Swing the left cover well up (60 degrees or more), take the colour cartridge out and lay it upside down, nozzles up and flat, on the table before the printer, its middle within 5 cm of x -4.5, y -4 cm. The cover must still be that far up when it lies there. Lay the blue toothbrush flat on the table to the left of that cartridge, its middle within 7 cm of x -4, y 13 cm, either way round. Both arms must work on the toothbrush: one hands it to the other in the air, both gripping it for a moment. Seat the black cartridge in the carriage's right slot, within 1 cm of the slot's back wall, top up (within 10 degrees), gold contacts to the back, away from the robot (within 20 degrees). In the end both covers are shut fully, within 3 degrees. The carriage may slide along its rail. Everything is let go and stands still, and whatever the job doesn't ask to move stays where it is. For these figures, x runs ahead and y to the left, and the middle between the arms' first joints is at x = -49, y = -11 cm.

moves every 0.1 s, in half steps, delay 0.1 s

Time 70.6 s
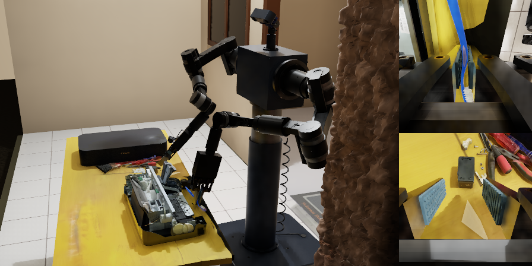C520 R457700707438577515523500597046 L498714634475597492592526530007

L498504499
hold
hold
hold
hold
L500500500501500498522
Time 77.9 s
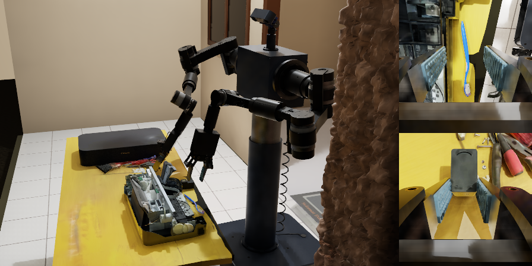C520 R450708710451587512523500597030 L496694648476597499591523535049

R506476502500496500500 L496494516504496501500
R511476500500490500500 L493490519506496500500
R511478500500488500500 L494490517506498502500
R507484498497480501500 L493490519506496502500
R507490498497472501500 L494490523506494502500
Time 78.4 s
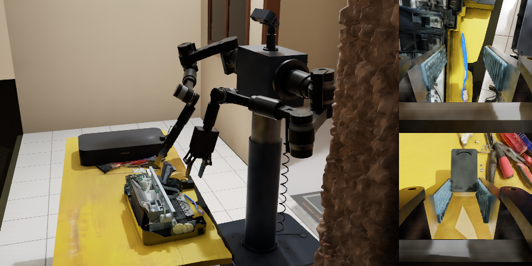C520 R453701710451587505512501599030 L495691653474597504589522540049

R504496501497480501500 L496492518506496502500
R504496499497480501500 L495492515506498502500
R507496498497472501500 L492490523506496502500
R504496499497482501500 L496492518
R504496499499482502500 L496492518506498502500
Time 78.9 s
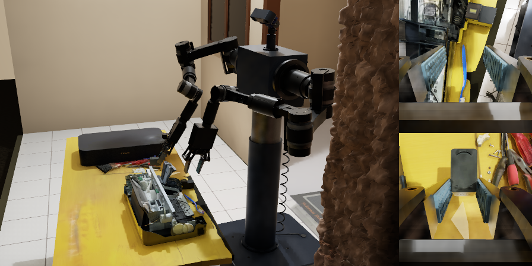C520 R454700709450586493492503600030 L493689657472596507587522544049

R508496496497472501500 L492490521508496503500
R504498499497480501500 L495492515
R506498500497480501500 L496492518504496501500
R512498496497472501500 L494490523508494501500
R504498499499482502500 L495492515506498502500
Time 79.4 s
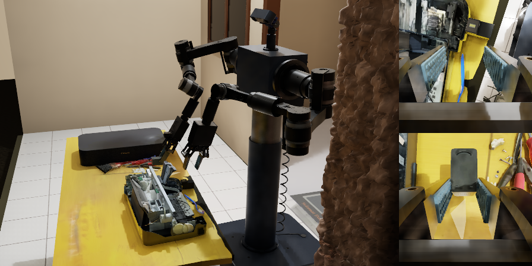C520 R457699708451585480469504595030 L492687662471595511585521549049

R505498498497482501500 L494492517504498501500
R512498496497472501500 L494490523506494502500
R506498500498480499500 L496492518506496502500
R506498500498482499500 L495492515506498502500
R510496497497474501500 L492488521506496502500
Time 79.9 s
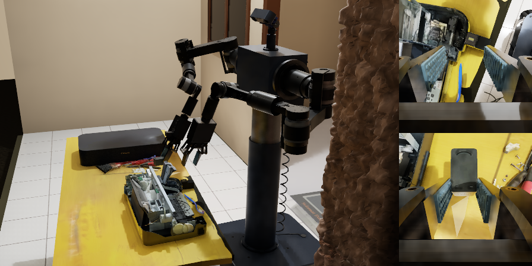C520 R459698707456584469450505586030 L490684667468594515582519553049

R507498498497480501500 L496492516
R507498498497480501500 L496492518504498501500
R512496496497472501500 L492490523508494503500
R506498500498482499500 L496492518506496502500
R506498500498482499500 L496492518506498500500
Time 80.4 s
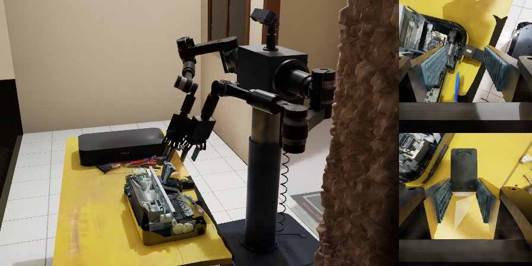C520 R462697706464583458430506571030 L488682672466592518580518558049

R512496496497472501500 L494490523508496501500
R507498498497482501500 L496494518
R507498498498482499500 L496492516508500501500
R512498496497472501500 L494490523515498501500
R507498498498482499500 L495492515511498500500
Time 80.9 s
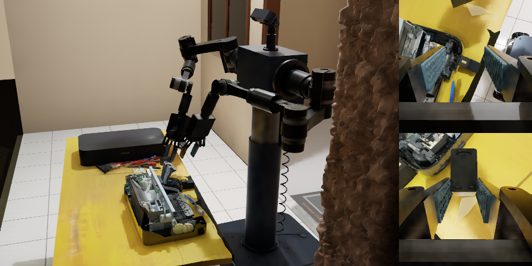C520 R465696705474582448414506551030 L487679679465590526579513560049

R507498498498482499500 L496492516511500500500
R512496496497474501500 L496492524515498501500
R507498498498484499500 L496494518510498502500
R507498498498482499500 L495494515511498500500
R512496496497472501500 L496490524515498499500
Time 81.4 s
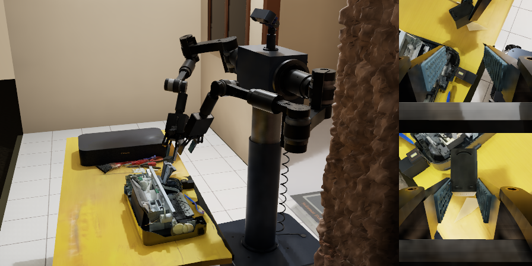C520 R468696704485581443405505532030 L485677683464586535578507563049

R507498498496482499500 L496492518510500502500
R507498498498482499500 L496494516510500502500
R512496496498474499500 L494492521513498500500
R510496497498482499500 L496494516509498499500
R510496497498480499500 L500498506
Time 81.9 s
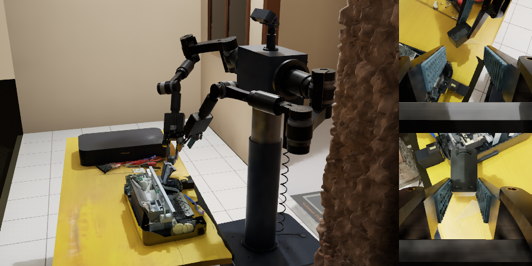C520 R470695703496580440401505513030 L484675688463582543577501564049

R512496496497468501500
R513494494496468499500
R514492492498468499500
R512490491498468499500
R512488491498470499500
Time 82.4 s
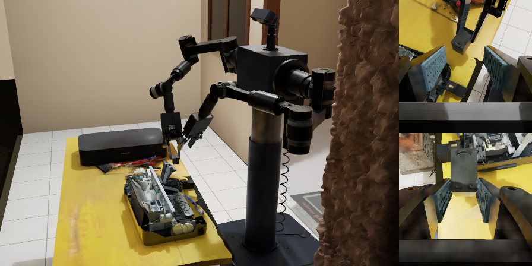C520 R474694702514578439402504482030 L484675689463582544577501564049

R508492495498482499500
R506492494498486499500
R505492493498482499500
R505492491498482499500
R505492493500486500500
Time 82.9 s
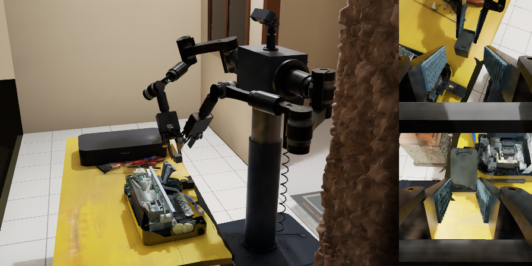C520 R475692701527577442408503461030 L484675689463582544577501564049

R504492495500488500500
R504492495497486501500
R502494494498488499500
R501494496500490500500
R503494497500490500500
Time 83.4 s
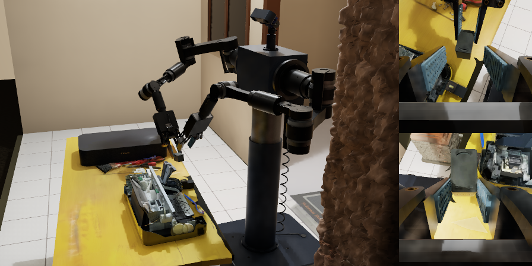C520 R476690700533577445413502451030 L484675689463582544577501564049

R503494497500492500500
R501496496500494500500
R501496496500494500500
R503496497500492500500
R501496496497492501500
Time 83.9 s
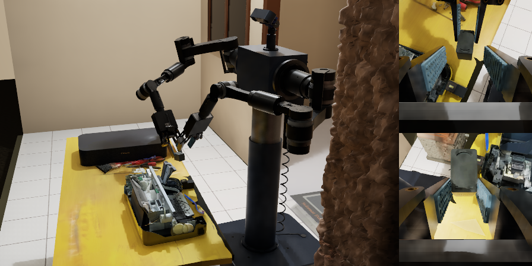C520 R476689699537577448417502445030 L484675689463582544577501564049

R501496496498494499500
R501496498500494500500
R503496497500492500500
R503494497500492500500
R501494496500492500500
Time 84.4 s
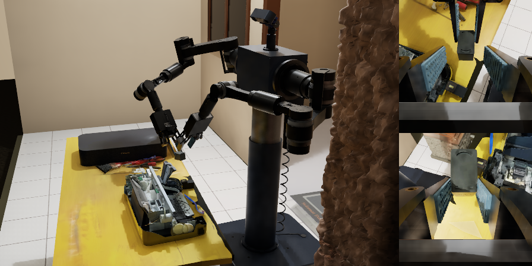C520 R477688698540577450421501439030 L484675689463582544577501564049

R501496496499492502500
R503498497
hold
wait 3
L496506505500500500496
L495512509
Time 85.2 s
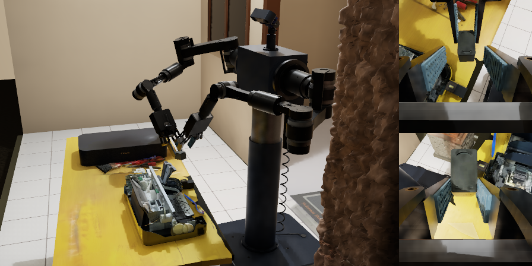C520 R477687698541577451423500436030 L484675689464582544577500564049

L497514509
L495514507
L495512507
L497510508
L497510508
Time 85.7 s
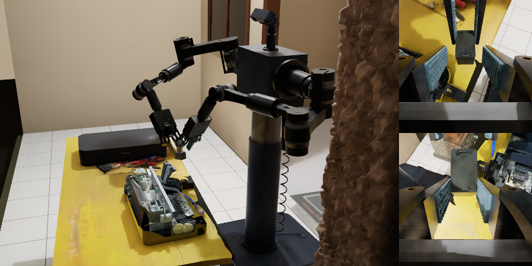C520 R477687698541577451423500436030 L483679691464582544577500564045

L498508506
L498506506
L497504503
L497504501
L499506502
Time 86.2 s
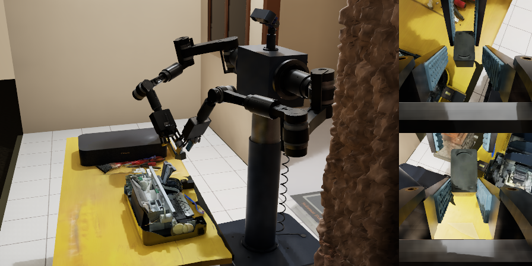C520 R477687698541577451423500436030 L482680692464582544577500564045

L497506503
L497504503
L499504502
L499504502
L497504501
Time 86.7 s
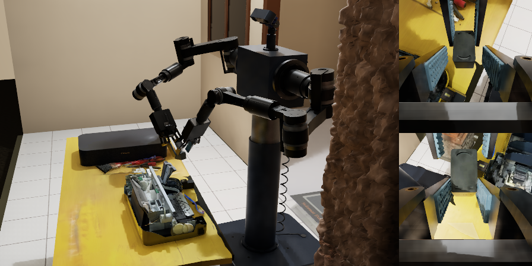C520 R477687698541577451423500436030 L482682693464582544577500564045

L497504503
L499504504
L499504502
L499504502
L497504501
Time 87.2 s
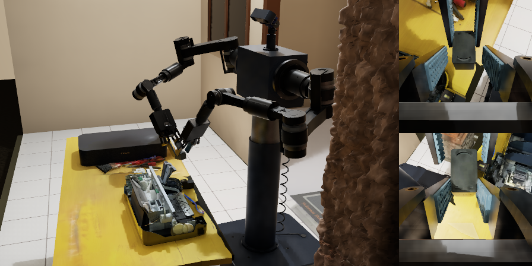C520 R477687698541577451423500436030 L482683693464582544577500564045

L497504501
L497504503
hold
hold
hold
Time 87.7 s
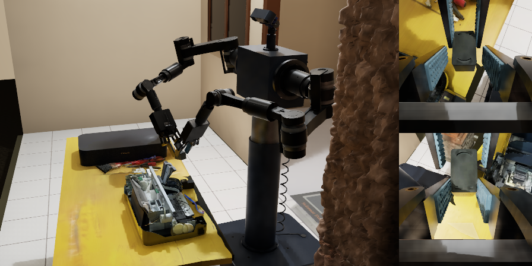C520 R477687698541577451423500436030 L481683694464582544577500564045

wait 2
L502500501500500500495
L500500500500500500495
L500500500500500500491
L500500500500500500491
L500500500500500500491
L500500500500500500491
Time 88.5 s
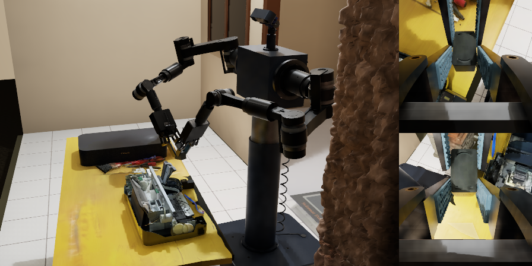C520 R477687698541577451423500436030 L481683694464582544577500564031

L500500500500500500491
L500500500500500500495
L500500500500500500495
L500500500500500500495
L500500500500500500506
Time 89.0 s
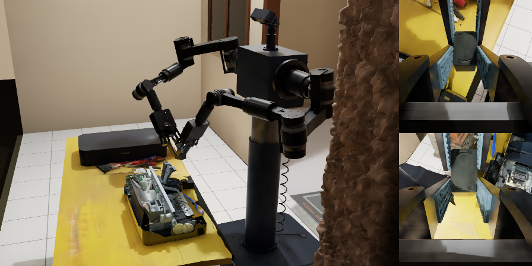C520 R477687698541577451423500436030 L481683694464582544577500564030

hold
hold
R500498500500500500520
R500500500500500500520
R498500499500500500516
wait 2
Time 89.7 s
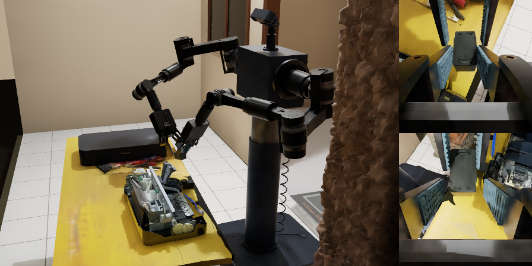C520 R477687698541577451423500436049 L481683694464582544577500564030

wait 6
R495492507
R490482511
R489478513
R488478515 L499500491500490500500
R488480517 L498500482500478500500
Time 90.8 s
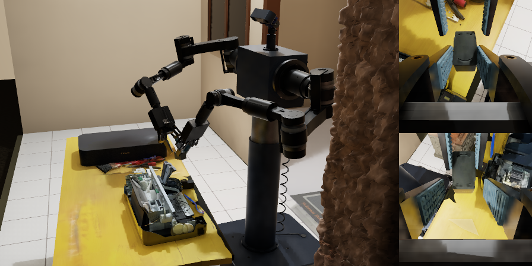C520 R475683700541577451423500436049 L480683693462582543574499567030

R488482515 L501500481500478500500
R491484514 L500500477500476500500
R493486514 L500502472498470499500
R495492509 L500502483498484499500
R495492509 L499500485499484502500
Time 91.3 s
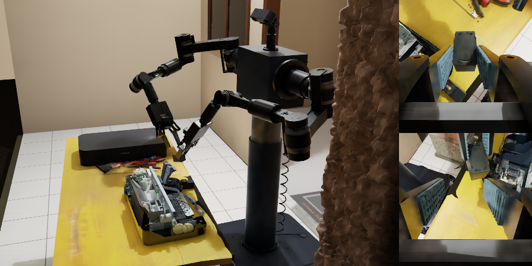C520 R473679704541577451423500436049 L480683687454582533558500582030

R495490513 L499500474500470500500
R495494509 L500500483498484499500
R495492509 L499500485498482499500
R495490513 L498502476500470500500
R496494511 L501502485499484502500
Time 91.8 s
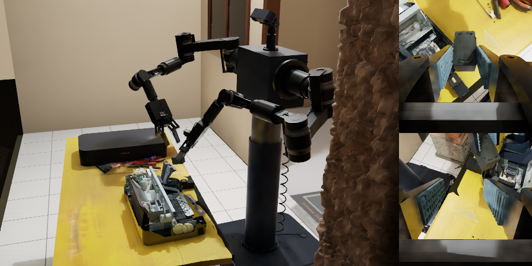C520 R472677706541577451423500436049 L480684682448583522538499593030

R496492511 L502502484498482499500
R495490513 L501502475499470497500
R495494509 L498500487498484499500
R495494509 L500502487500486500500
R495490513 L501504475500474500500
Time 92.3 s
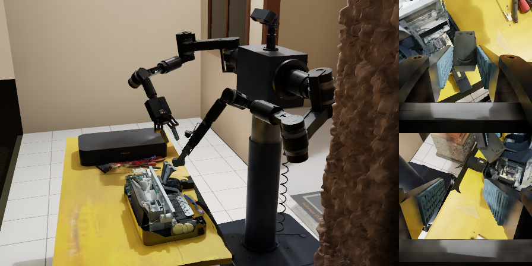C520 R471675709541577451423500436049 L480684677446583512519499598030

R497492509 L501502481498480499500
R497496508 L502504484500486500500
R497496508 L503506475500484500500
R495494509 L503506475498484499500
R495494507 L503506475498486499500
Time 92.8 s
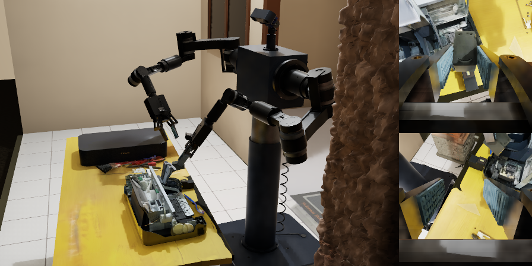C520 R470674712541577451423500436049 L480685671445583501501499600030

R499496504 L500504487500492500500
L500504487500492500500
L502506484500488500500
L502508482500488500500
L502506484500490500500
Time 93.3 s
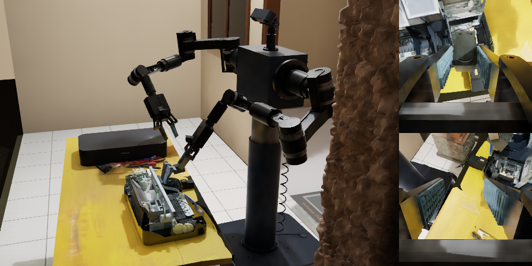C520 R470673712541577451423500436049 L481687666445583495489499599030

L501504485500492500500
L500504487500492500500
L500504489500494500500
L501504492498494499500
L501504492498494499500
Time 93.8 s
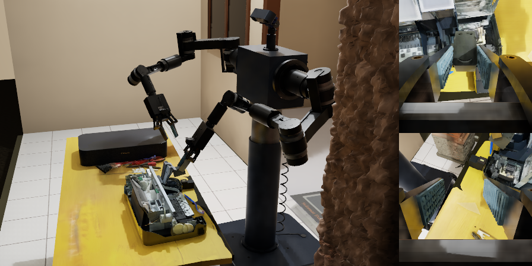C520 R470673713541577451423500436049 L481688663446583491483499598030

L500502494500496500500
L501502492500494500500
L501502492
L500502494500496500500
L500502494
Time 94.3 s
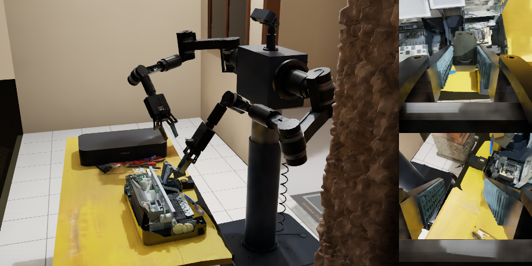C520 R470673713541577451423500436049 L481689661446584488478500598030

L500502494500496500500
L502502494
L501502496500498500500
L499502496500496500500
L500502494
